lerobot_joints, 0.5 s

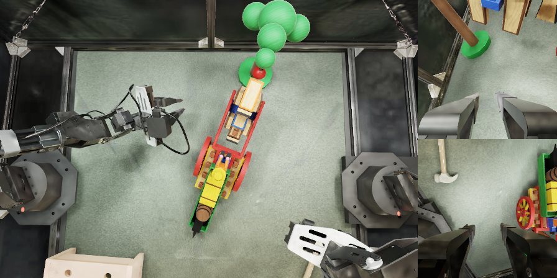R joints 23 -15 15 -8 91 -45, -77 -203 254, 12 5 -99, 32 94 8, 32. L joints 28 3 51 4 -23 33, 216 80 99, 39 -77 -50, -87 -12 -49, 18. Camera 14 -3 861, 15 1 -99, 1 -100 0
{"right_j1.pos": 23.4, "right_j2.pos": -15.5, "right_j3.pos": 14.9, "right_j4.pos": -8.4, "right_j5.pos": 91.4, "right_j6.pos": -45.4, "right_grip.pos": 56, "left_j1.pos": 28.4, "left_j2.pos": 3.1, "left_j3.pos": 50.6, "left_j4.pos": 4.0, "left_j5.pos": -23.1, "left_j6.pos": 33.1, "left_grip.pos": 31}

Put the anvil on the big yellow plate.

{"right_j1.pos": 23.4, "right_j2.pos": -15.5, "right_j3.pos": 14.9, "right_j4.pos": -8.4, "right_j5.pos": 91.4, "right_j6.pos": -45.4, "right_grip.pos": 57, "left_j1.pos": 32.6, "left_j2.pos": 12.8, "left_j3.pos": 43.8, "left_j4.pos": 2.2, "left_j5.pos": -24.9, "left_j6.pos": 34.4, "left_grip.pos": 30}
